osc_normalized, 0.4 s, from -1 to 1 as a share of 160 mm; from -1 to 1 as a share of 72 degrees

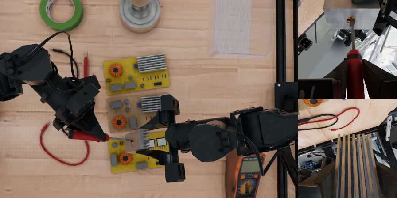R -84 -14 168, -17 88 -44, -95 -3 31, 44. L -69 78 202, -73 -67 -12, 28 -46 84, 17. Camera -4 -11 704, 3 -4 -100, 1 -100 4

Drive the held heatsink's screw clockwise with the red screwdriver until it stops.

[-0.002, 0.000, -0.001, -0.002, -0.001, 0.000, 1.00, -0.002, -0.014, -0.004, 0.000, 0.000, 0.000, 1.00]
